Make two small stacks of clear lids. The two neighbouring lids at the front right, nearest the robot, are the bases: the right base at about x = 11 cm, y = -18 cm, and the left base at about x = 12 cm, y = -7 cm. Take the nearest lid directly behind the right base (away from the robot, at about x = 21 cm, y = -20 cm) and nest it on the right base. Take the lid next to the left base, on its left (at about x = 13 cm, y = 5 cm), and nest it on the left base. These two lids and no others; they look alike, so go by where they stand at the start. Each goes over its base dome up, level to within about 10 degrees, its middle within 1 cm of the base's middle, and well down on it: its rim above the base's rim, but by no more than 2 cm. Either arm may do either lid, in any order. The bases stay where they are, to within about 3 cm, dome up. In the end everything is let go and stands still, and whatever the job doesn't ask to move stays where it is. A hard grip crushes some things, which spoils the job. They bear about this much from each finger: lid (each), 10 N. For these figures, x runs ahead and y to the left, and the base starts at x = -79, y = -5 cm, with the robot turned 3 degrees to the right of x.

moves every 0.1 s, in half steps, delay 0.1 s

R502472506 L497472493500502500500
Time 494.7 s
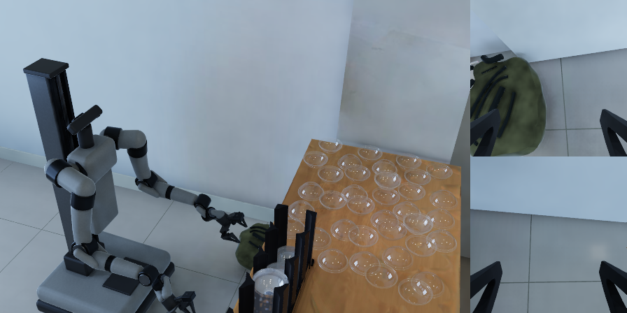C534 R458920577565566461466479408089e352868631 L509925709572568488463523410089e398868742

R504446509503498501500 L494444490499504503500
R513408516504494498500 L490408482497508503500
R514392518504494500500 L487394484497508503500
R517382519504494500500 L487384479497510503500
R517382521504494500500 L485388480497510503500
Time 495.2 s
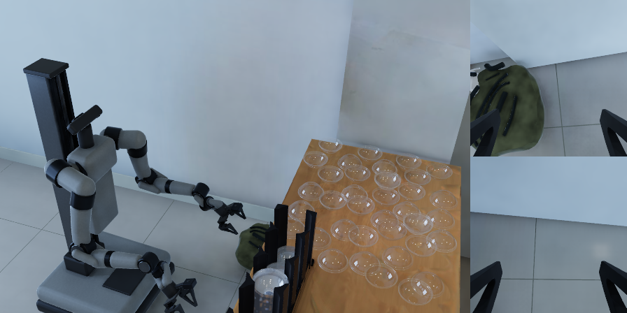C534 R460899581564568465469482407089e353866628 L506904704569570483458520412089e399867745

R517384519503494501500 L490382480499510503500
R516382517503494501500 L491380478499510503500
R516380517504494498500 L494378481496508502500
R517378519504494498500 L494376481496508502500
R516380517504496498500 L491378480497510503500
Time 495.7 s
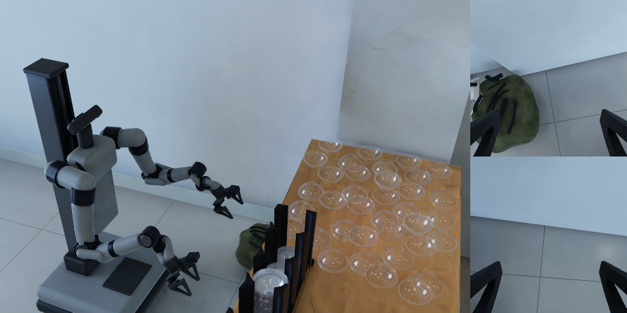C534 R463871587564571471475484405089e361858621 L502875698565572476450517415089e407860748

R519378518506494498500 L492376475496510502500
R520374522506494498500 L494372476498508501500
R519374520506494498500 L496374484501506502500
R514374513503496501500 L498372490497514499500
R504416494 L503412501499504498500
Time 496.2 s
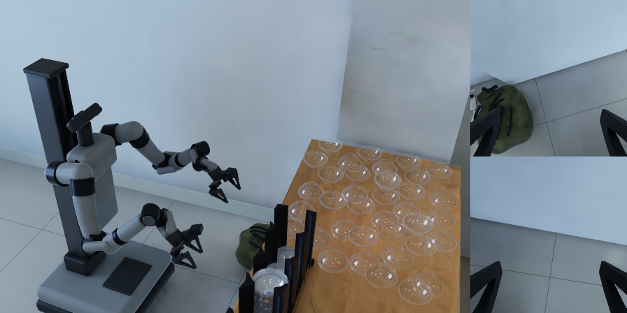C534 R468843594567572479482489402089e370844615 L498847690559573465439512422089e418846749

R500460494 L503460507503494503500
R501450502503502503500 L497448499501500502500
R503456507 L493452494502500506500
R511416511504498500500 L495418489498508501500
R509438507 L495438493502500504500
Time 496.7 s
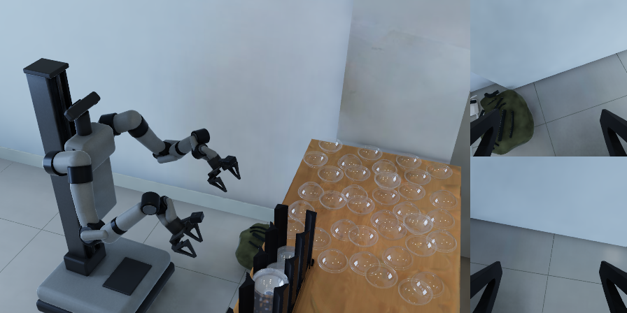C534 R468830594566573480483489402089e371828613 L497833688558573463437511423089e420830750

R512414512503498501500 L498414490497506499500
R506442508 L498440494498502501500
R503464503 L497466497502496506500
R506442508503502501500 L498440494501502502500
R504454509 L495448493502498504500
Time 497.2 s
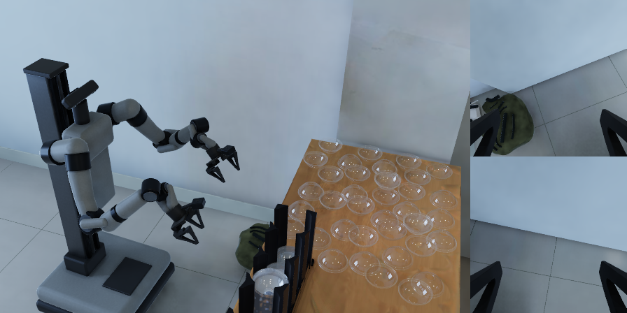C534 R470820597565574483485490402089e372815613 L496822686556574462435510425089e421818750

R510416509504500500500 L495420489496506502500
R507438506 L495440493502498504500
R511414511503498501500 L495416489498508501500
R506442508 L498440496501502502500
R503464503 L497464499502496504500
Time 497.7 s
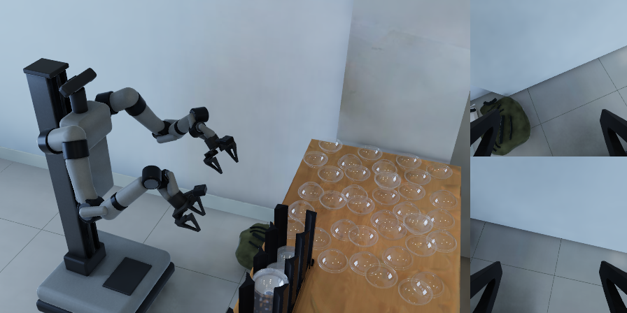C534 R472805599566574486488493401089e373802614 L494807683553574457431508428089e421805750

R505444507503502501500 L500442494501502502500
R503454507 L492452492500500506500
R508416510504500500500 L497416488498506501500
R508436508 L497436493501498502500
R512416512503498501500 L497416488498506501500
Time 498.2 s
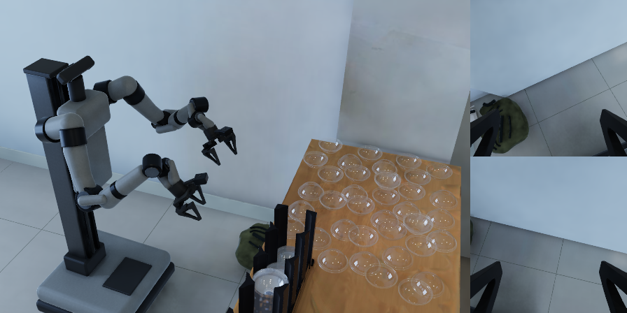C534 R473793602566574488489494401089e374789614 L493795680550574456429507430089e422791749

R508442508 L496438495502498504500
R508418510503500501500 L495420487497508503500
R505442507 L498440494501502502500
R502466504 L497464497503496503500
R506442510503500503500 L497440493499502503500
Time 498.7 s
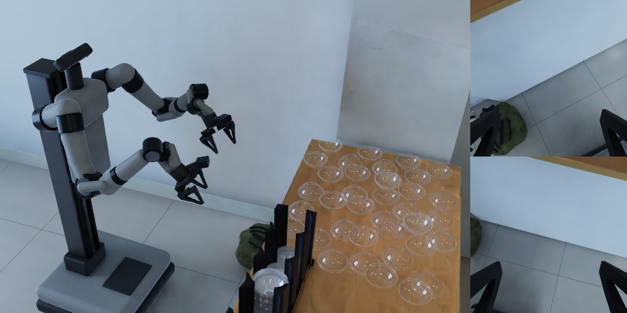C534 R474781604565575491491495401089e376774614 L491782678547575454427505432089e424776749

R506452508 L492450492500498504500
R511414511503498501500 L497414488498506501500
R508436508 L498438494501498502500
R511414515503498501500 L495418487498506501500
R506442510 L498438494502498504500
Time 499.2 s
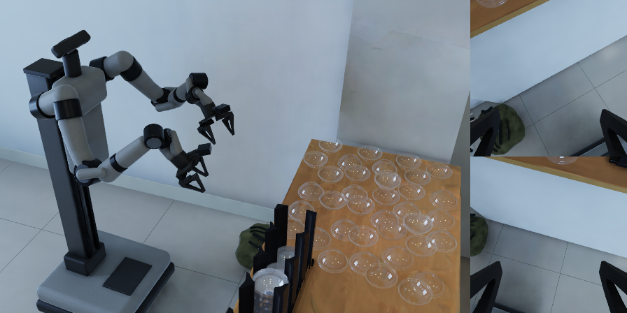C534 R476766606565576494494497400089e378760615 L489767674544575451424502436089e424762748

R509418511503500501500 L495420487499506503500
R506442508 L498440494502498504500
R508420514503500503500 L497418488498506501500
R506442510 L497440493501502502500
R504462505 L497464497502496504500
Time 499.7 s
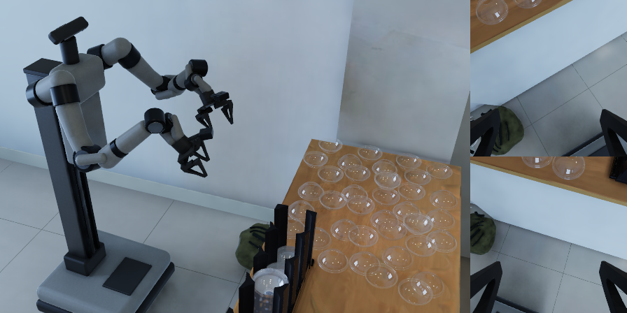C534 R478753609565576497497499400089e379748615 L487754672541575449421501439089e425750747

R502460506501502502500 L497460497502496504500
R505448513 L494446492500500504500
R507452506 L497452493
R505470502 L501470497
R502492499e503496503 L500490500
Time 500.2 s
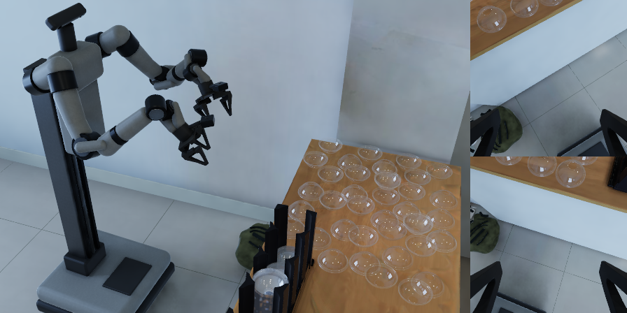C534 R478745610564577497496499400089e379738616 L486745670540576448421500439089e425740746

R501502497e503508503 L503502503
R500504500 L504504505
L504502505
L503502503
L503500503
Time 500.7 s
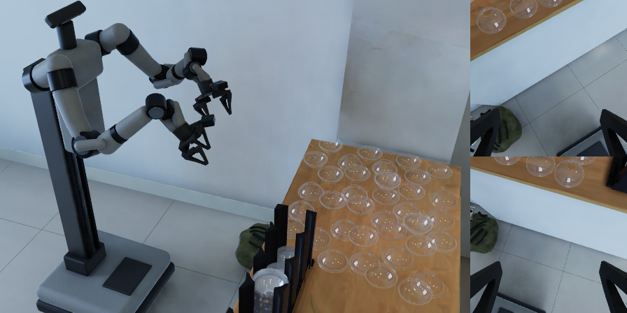C534 R478746610563577497496499400089e380737616 L486745670540576449421500439089e425739746

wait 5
B505500501
B510501501
B515501501
B518501500
B519501500
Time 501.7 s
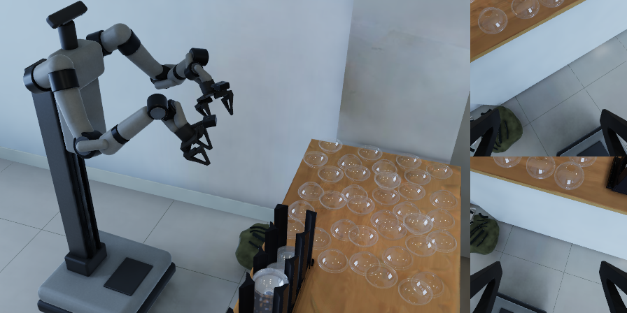C534 R481746609564577497496499400089e383737615 L489746669540576449421500438089e428739745

B519501500
B519502500
B519502500
B519502500
B519502500
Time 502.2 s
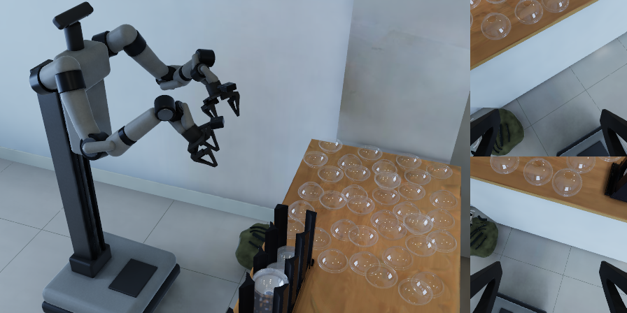C534 R487746607564577497496499400089e388737613 L495746667540576449421500438089e433739743

B519501500
B519501500
B519501500
B519502500
B519502500
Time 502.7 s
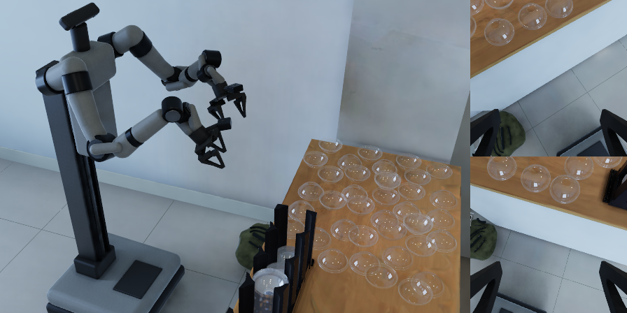C534 R493746605564577497496499400089e394737611 L500746665540576449421500438089e439739741

B519502500
B519502500
B519502500
B519502500
B519502500
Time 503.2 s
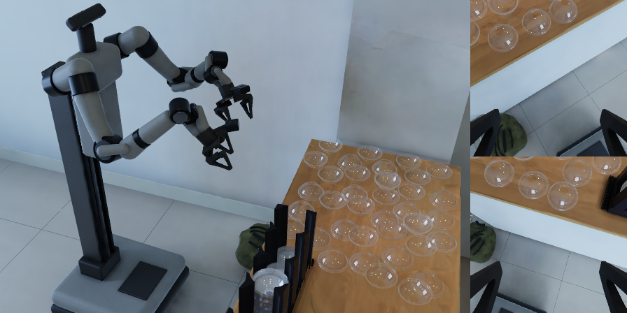C534 R499746603564577497496499400089e400737609 L506746663540576449421500438089e445739739

B519501500
B519501500
B519501500
B519502500
B519502500
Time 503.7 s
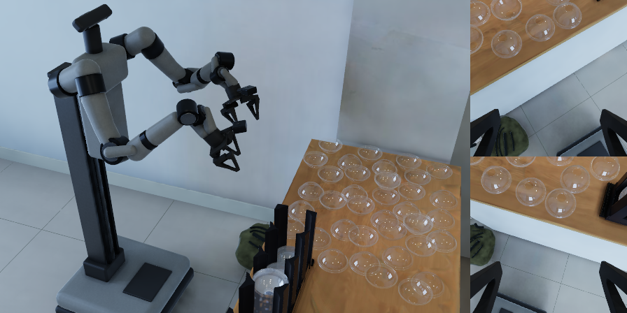C534 R505746600564577497496499400089e406737607 L513746661540576449421500438089e451739737

B519502500
B519502500
B520501500
B520501500
B520501500
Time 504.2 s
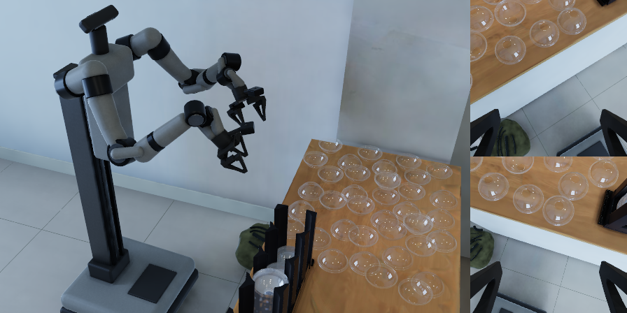C534 R511746598564577497496499400089e412737605 L519746658540576449421500438089e457739734

B519502500
B519502500
B519502500
B519502500
B519502500
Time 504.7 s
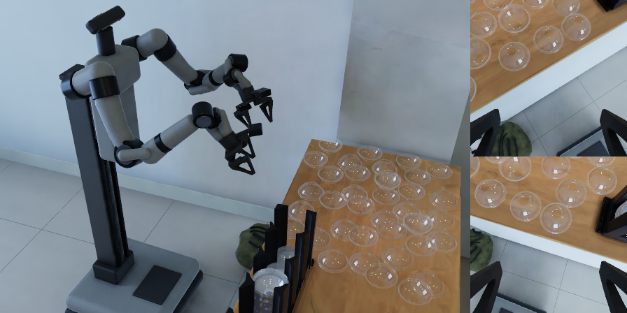C534 R516746596564577497496499400089e417737603 L524746657540576449421500438089e463739733

B519502500
B519501500
B519501500
B519501500
B519502500
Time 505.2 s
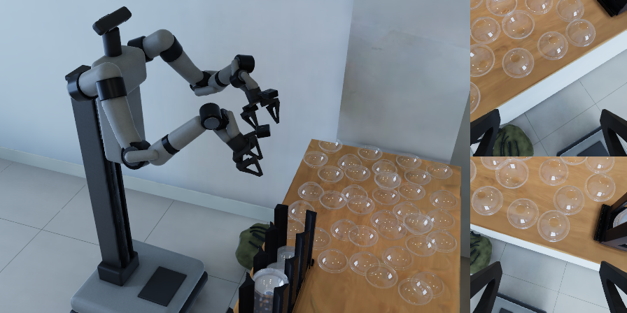C534 R523746594564577497496499400089e424737601 L531746654540576449421500438089e469739730

B519502500
B519502500
B519502500
B519502500
B519502500
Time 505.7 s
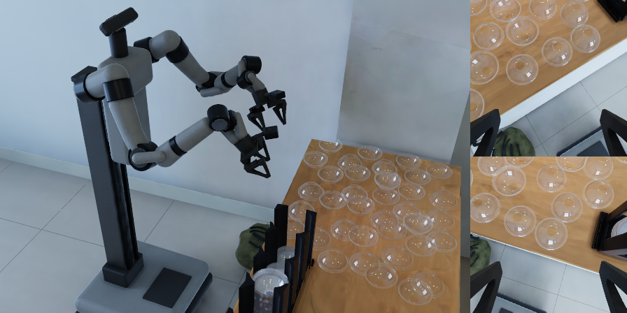C534 R529746592564577497496499400089e430737598 L537746652540576449421500438089e475739728

B519501500
B519501500
B519501500
B519502500
B519502500
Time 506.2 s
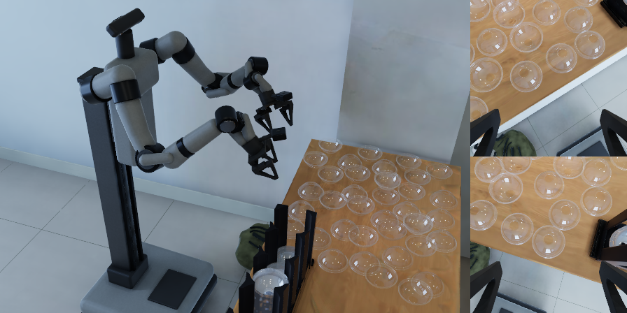C534 R535746590564577497496499400089e436737596 L542746650540576449421500438089e481739726

B519502500
B520502500
B520501500
B520501500
B519501500
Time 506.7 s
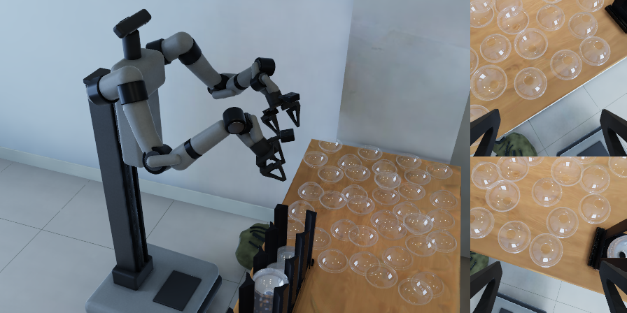C534 R540746588564577497496499400089e441737594 L548746648540576449421500438089e486739724

B519502500
B519502500
B519502500
B519502500
B519502500
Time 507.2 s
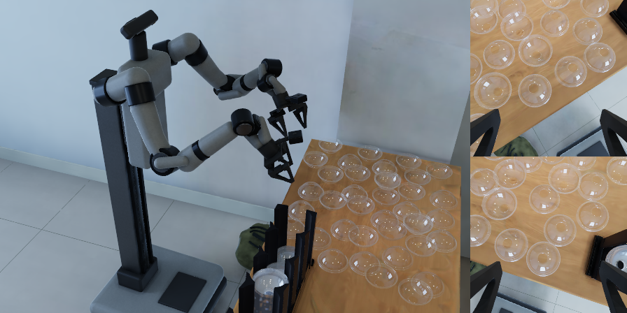C534 R546746585564577497496499400089e448737592 L554746646540576449421500438089e493739722

B519502500
B519502500
B519501500
B519501500
B519501500
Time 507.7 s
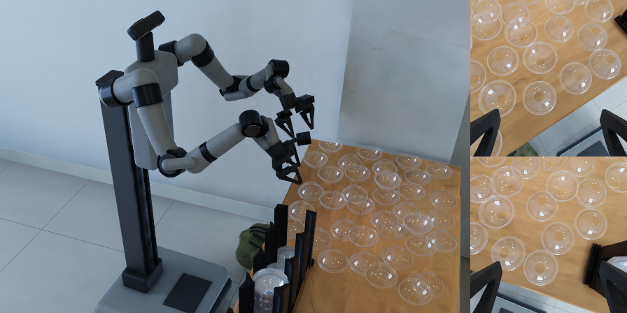C534 R552746583564577497496499400089e454737590 L560746644540576449421500438089e499739720

B519502500
B519502500
B514502500
B509501500
hold
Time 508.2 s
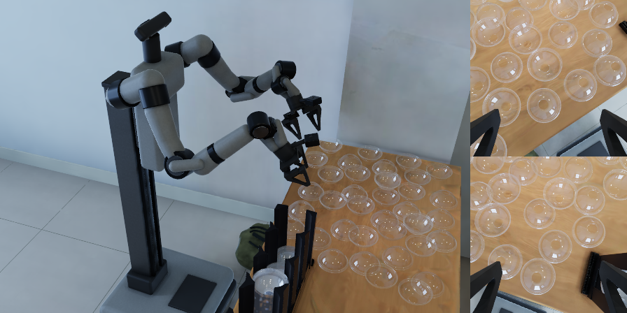C534 R557746582564577497496499400089e458737588 L565746642540576449421500438089e503739718

hold
hold
hold
R504526498503502501500 L501526502503498501500
R507554495502504506500 L500554504503494503500
R508578492501506508500 L499578509505494507500
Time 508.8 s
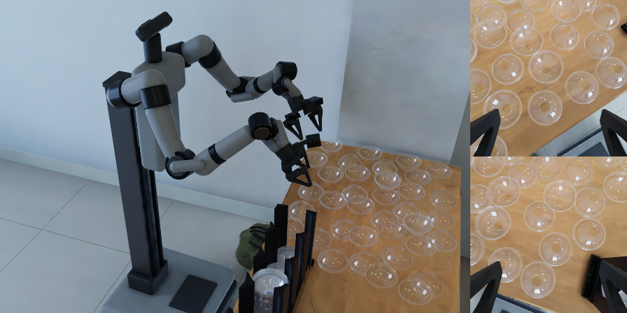C534 R559751581563578497494501400089e458739589 L566751642540577451423500437089e502741718

R506584493501506508500 L498582512507494506500
R507578491501506508500e499522522 L500578511507494506500e475528497
R503552492500504506500e503520523 L498550505504496505500e479528487
R505550502502504506500 L495552498500496506500
R509558501502506506500 L497560499502496506500
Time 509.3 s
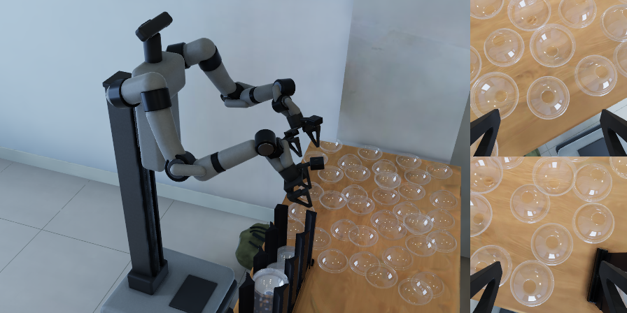C534 R560767579558581494489501401089e458742592 L566768644540581456426500432089e497747719

R511574495500506506500 L501572502504494505500
R505552502 L496554502504496505500e483520490
R506548500502504506500 L499550503503496503500e482520488
R512548497500506504500e512506523 L500550494500496504500
R510552498500504504500e513506525 L500552496502496506500
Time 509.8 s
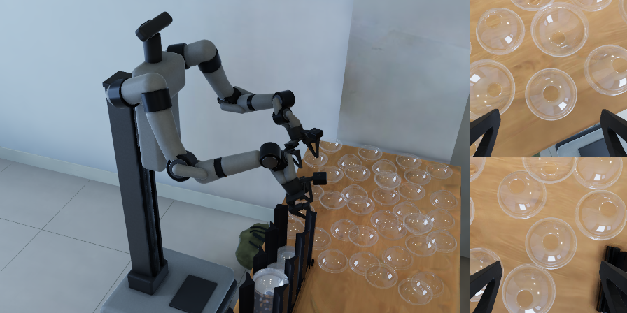C534 R562780577554584492485500401089e459743594 L567780645540583461429501429089e495750718

R509544505503502503500 L497548497502498506500
R506532500 L498528494
R506524498501502502500 L500522496501498502500e489514483
R508516499 L500522496e488514481
R507514501499502503500 L496522491
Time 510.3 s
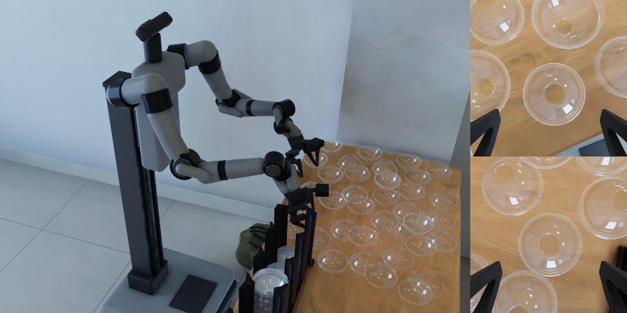C534 R563790578552585492483502401089e461744598 L567790645539585464431501428089e493752716

R508510499e511500515 L500516496
R509508501e509502516 L502514495500498500500
R507510501 L500514496
R503518501501502502500 L499514492499500503500
R500516500 L500510494
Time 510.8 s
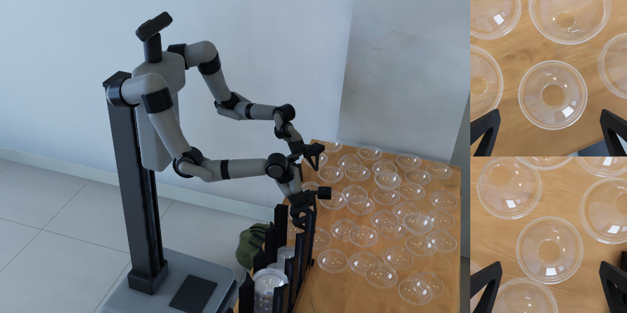C534 R565793578551585491482501402089e463744600 L568793645539585464432500427089e492753714

R502504499 L500504496e495506487
R503496497 L499496492e493506488
L494496492
L498496496
L498496496
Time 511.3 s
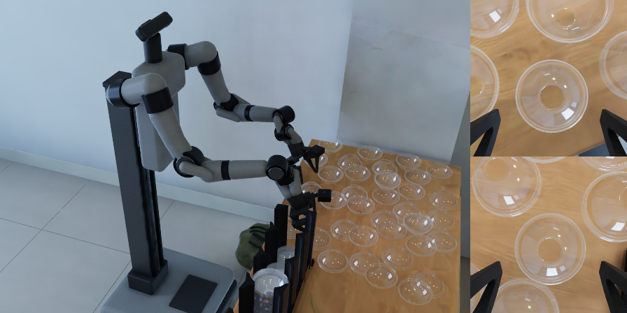C534 R565794578551586491482501402089e463744600 L568794644539585464432500427089e491754713

L499496498
L499496498
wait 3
R506514500 L503516497
R511528500 L506530493
R510530502 L508532494
